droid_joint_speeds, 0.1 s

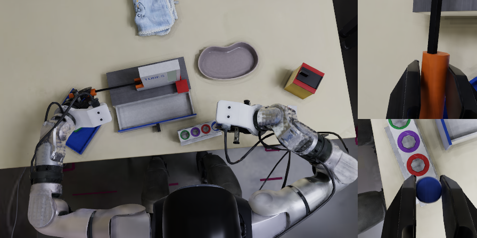R joints -50 -72 22 -37 57 64 48, 214 -81 137, 10 64 -77, 98 -18 -2, 16. L joints -15 79 -17 8 -2 -11 -33, 331 260 74, 69 -29 -66, -71 -10 -70, 18. Camera 114 31 921, 15 -1 -99, -7 -100 0

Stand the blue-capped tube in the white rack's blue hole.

[-0.02, 0.00, 0.02, 0.03, -0.01, 0.00, 0.04, 1.00, 0.00, 0.00, 0.00, 0.00, 0.00, 0.00, 0.00, 1.00]
